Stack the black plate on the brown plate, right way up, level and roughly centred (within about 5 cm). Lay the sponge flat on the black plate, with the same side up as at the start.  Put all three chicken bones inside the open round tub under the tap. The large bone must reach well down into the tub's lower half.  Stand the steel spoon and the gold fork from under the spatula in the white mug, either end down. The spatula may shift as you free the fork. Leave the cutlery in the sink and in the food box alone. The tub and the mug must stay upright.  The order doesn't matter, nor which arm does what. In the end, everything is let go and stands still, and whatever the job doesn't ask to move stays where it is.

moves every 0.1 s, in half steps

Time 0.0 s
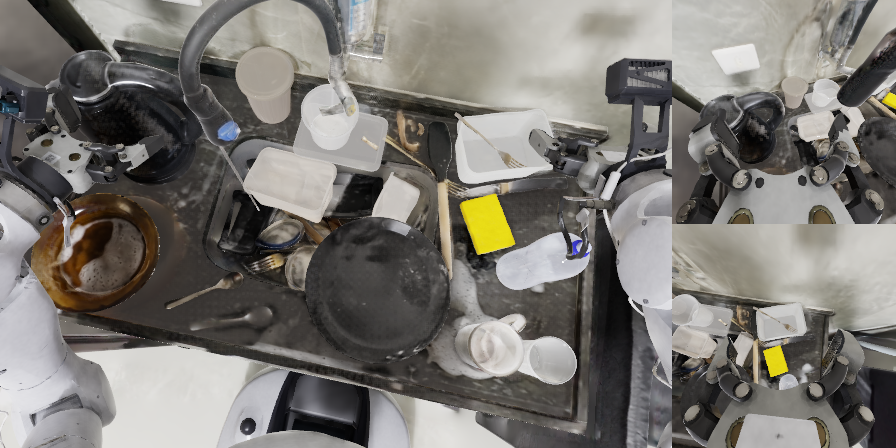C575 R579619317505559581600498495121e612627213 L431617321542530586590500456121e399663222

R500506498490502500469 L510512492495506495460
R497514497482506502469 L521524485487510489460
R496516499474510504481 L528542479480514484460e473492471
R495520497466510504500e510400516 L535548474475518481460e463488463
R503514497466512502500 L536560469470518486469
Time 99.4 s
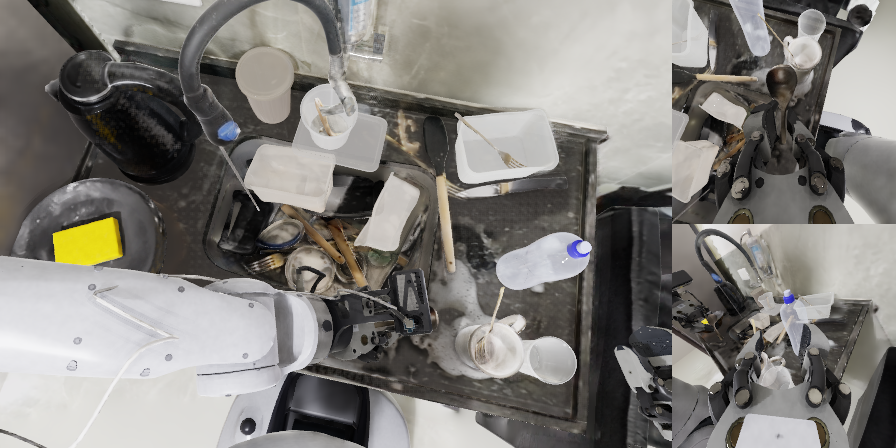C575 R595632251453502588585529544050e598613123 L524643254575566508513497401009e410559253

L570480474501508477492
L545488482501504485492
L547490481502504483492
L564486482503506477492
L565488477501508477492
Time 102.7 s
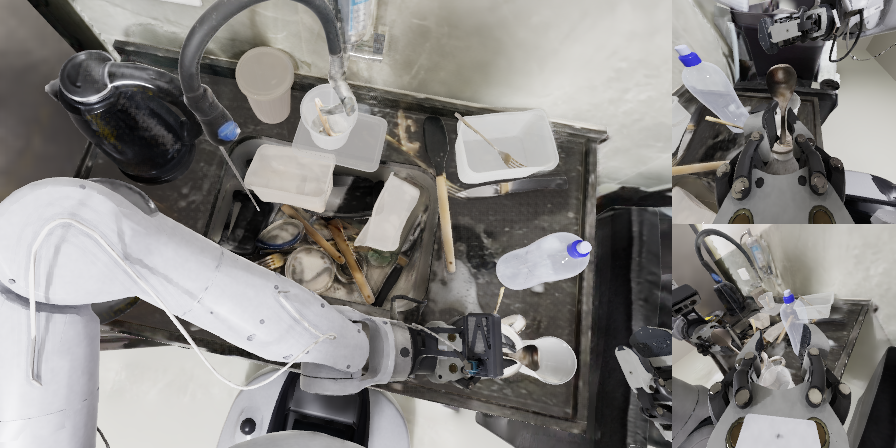C575 R595632251453502588585529544050e598613123 L562645243598519497497500400009e441585271

L500526500
L500522500
L502522500
L500526498
L500520500
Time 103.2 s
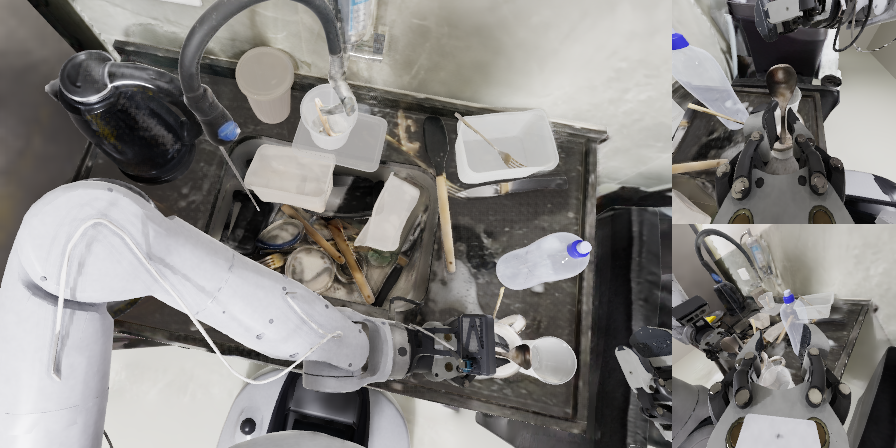C575 R595632251453502588585529544050e598613123 L562651243598519497497500400009e444589271

L500516500e520494496
L500514500e521492495
L500516500
L500514500
L500512498
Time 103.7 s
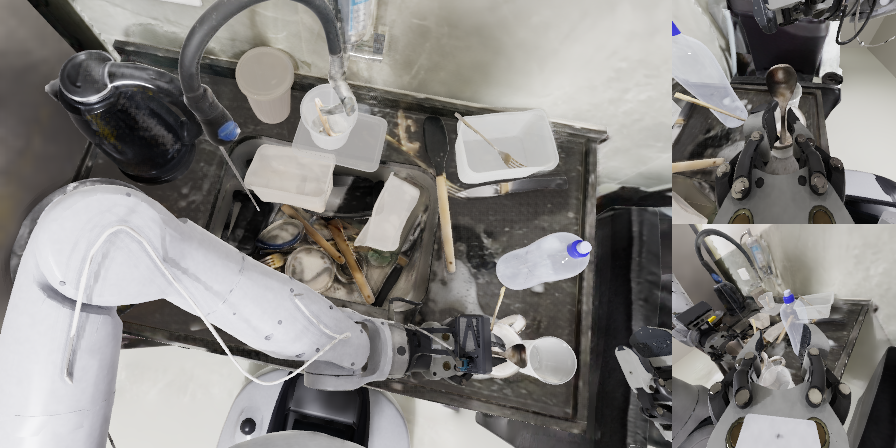C575 R595632251453502588585529544050e598613123 L563654243598519497497500400009e447589271

L500508498
Le509494496
Le509492496
hold
hold
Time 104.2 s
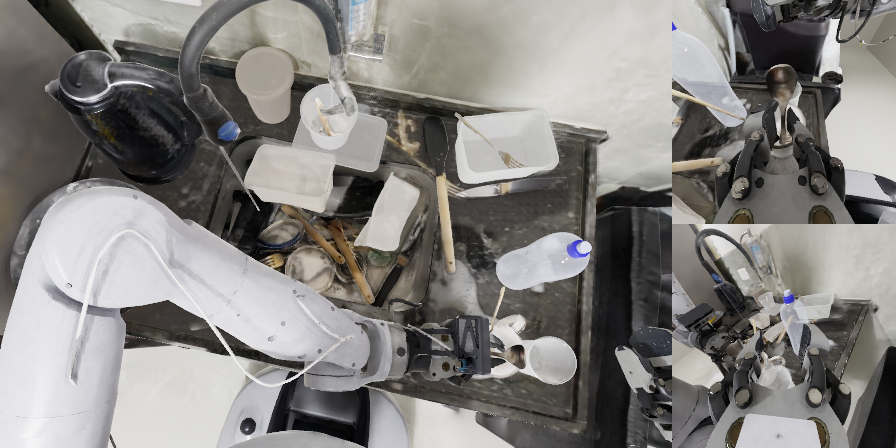C575 R595632251453502588585529544050e598613123 L563655243598519497497499400009e448589271

hold
L498500502500500498532
L498500502500500498532
L500502500500500500524
L500500500500500500506
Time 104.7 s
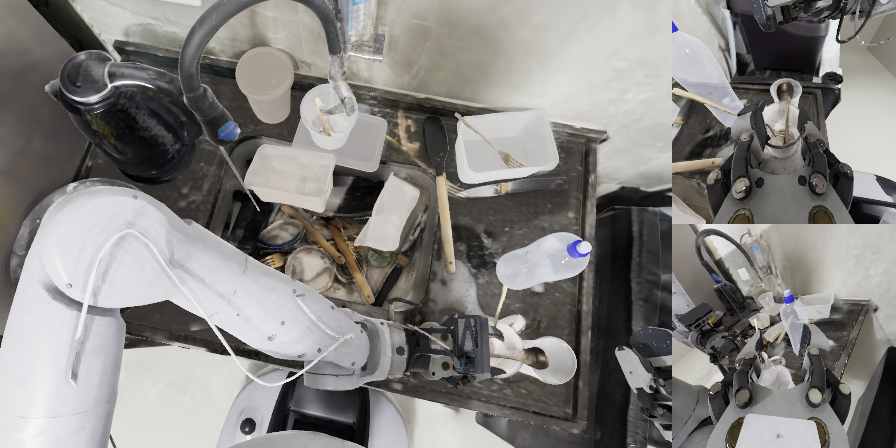C575 R595632251453502588585529544050e598613123 L562655243598519497497500400039e448589271

hold
hold
hold
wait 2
L488486501
L476470501
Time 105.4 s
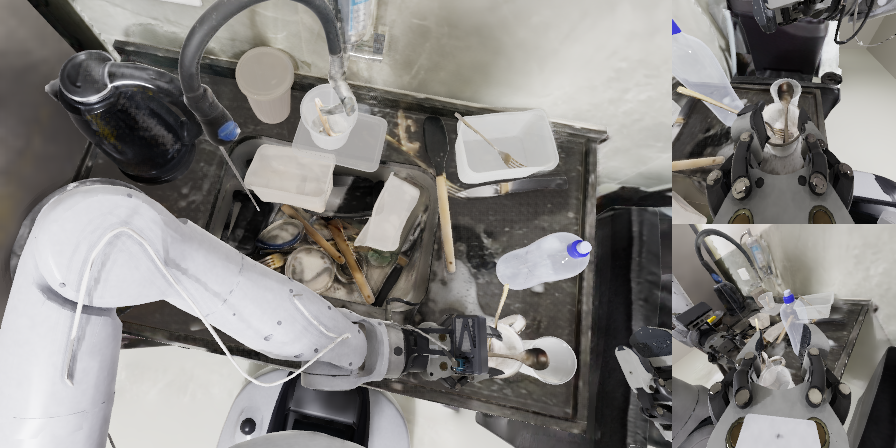C575 R595632251453502588585529544050e598613123 L562654243598519497497499400039e447588271

L452456507501508504500
L435452511502516508500
L439462522504514509500
L453474519504510507500
L464482514503508505500
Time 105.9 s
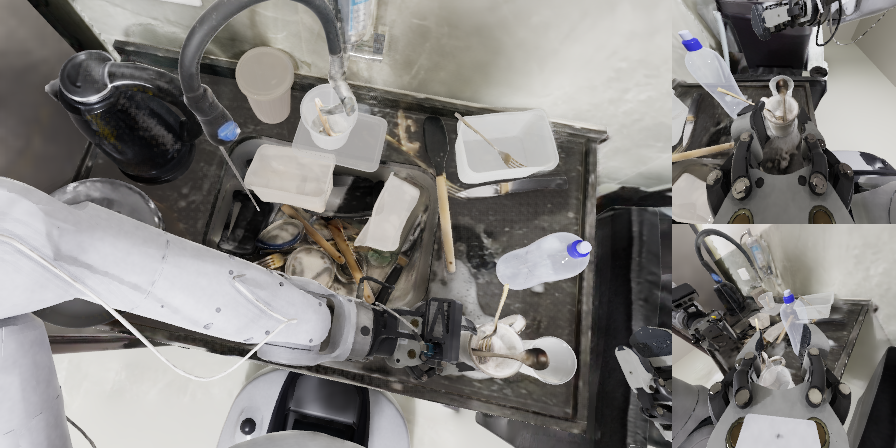C575 R595632251453502588585529544050e598613123 L548645245596525486486499401039e432574267

L471486509503506503500
L477488507501506504500
L489494505
L491494506
L489494505502502502500
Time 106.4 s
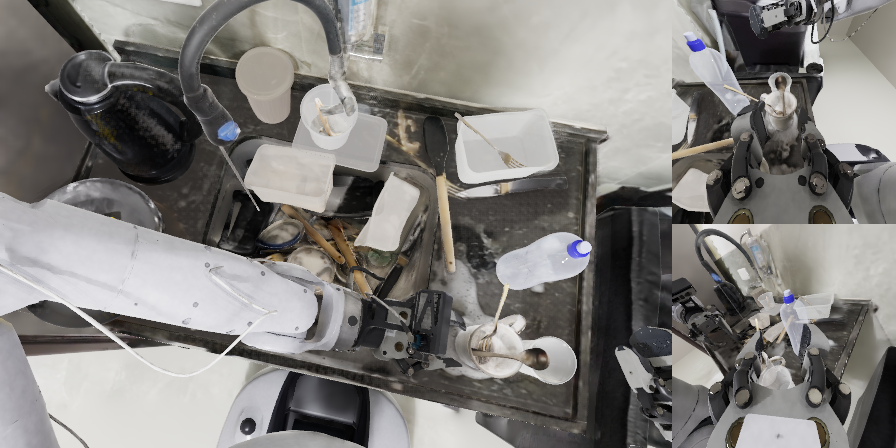C575 R595632251453502588585529544050e598613123 L543643247595527482482499402039e427570265

L486494503502504502500
L489494505502504502500e481498496
L489496505
L489492505500502502500
L492496500
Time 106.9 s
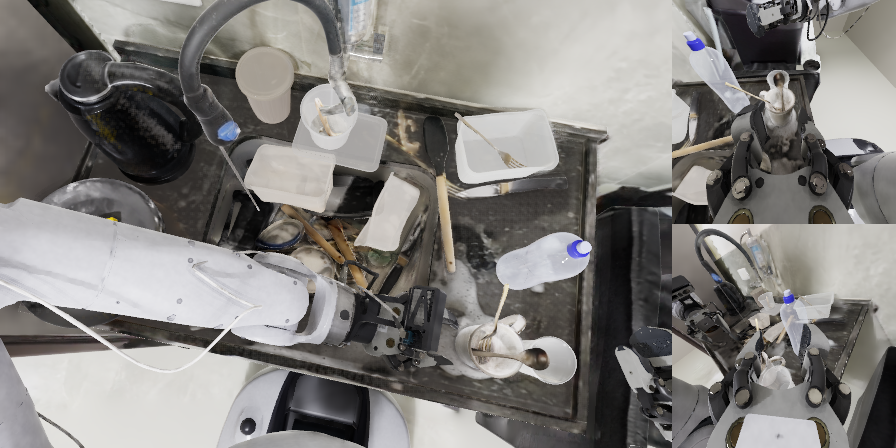C575 R595632251453502588585529544050e598613123 L541642247594529480479500402039e424569264

L497496503
hold
hold
hold
hold
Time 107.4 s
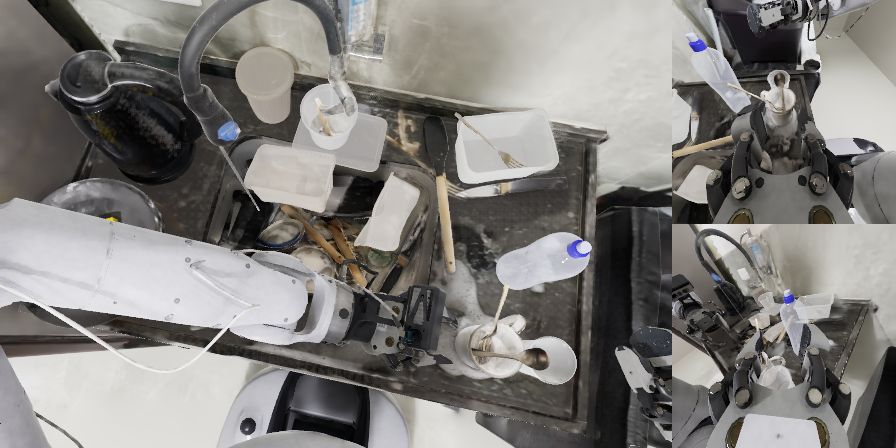C575 R595632251453502588585529544050e598613123 L540642247594529480479500402039e423569264

hold
hold
hold
hold
hold
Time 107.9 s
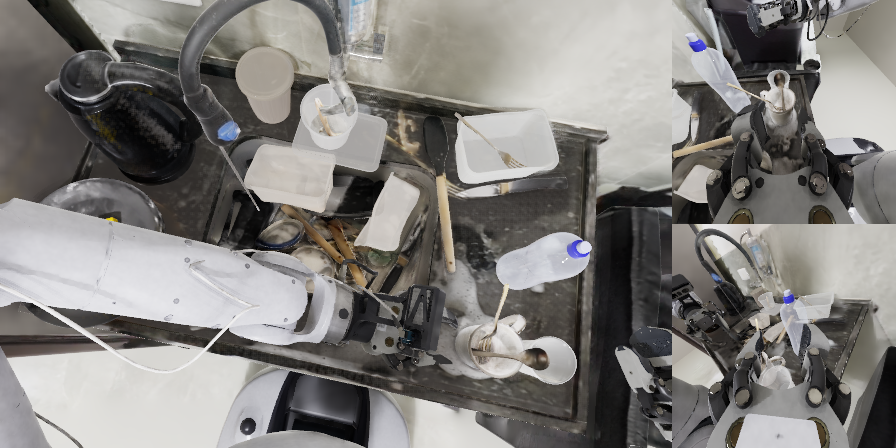C575 R595632251453502588585529544050e598613123 L540642247593529480479500402039e423568264

hold
hold
hold
hold
hold
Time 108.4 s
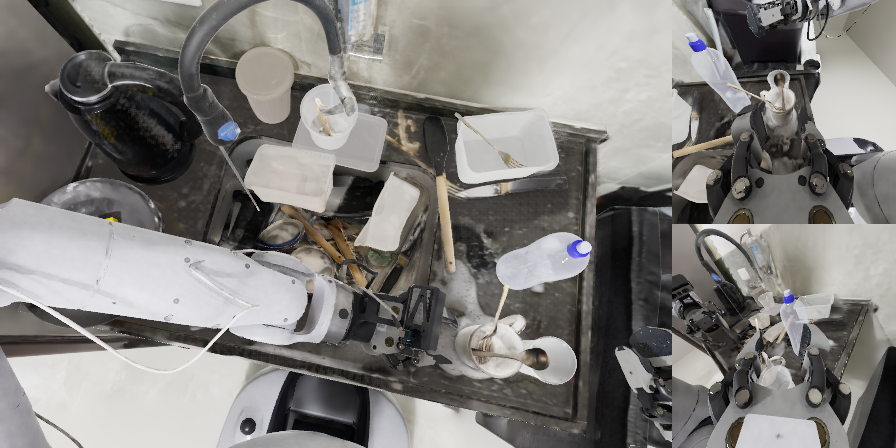C575 R595632251453502588585529544050e598613123 L540642247593529480479500402039e423568264

done
